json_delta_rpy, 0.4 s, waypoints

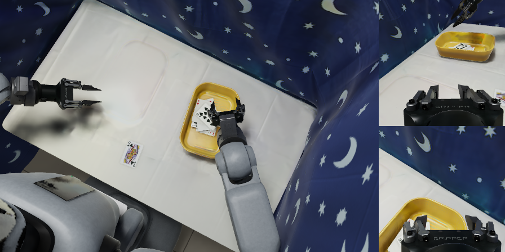R 504 -192 136, 66 32 -68, 55 -82 15, 69. L 328 171 162, 47 -71 -52, -86 -51 -9, 36. Camera 192 -219 1152, 18 9 -98, 45 -89 0

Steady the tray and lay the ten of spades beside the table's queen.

{"right": {"position": {"x": -19.0, "y": 8.5, "z": -12.4}, "rotation": {"roll": -11.5, "pitch": 15.0, "yaw": 13.7}, "grip": 0.67}, "left": {"position": {"x": 10.5, "y": -106.7, "z": -23.7}, "rotation": {"roll": 1.9, "pitch": -1.3, "yaw": -27.5}}}
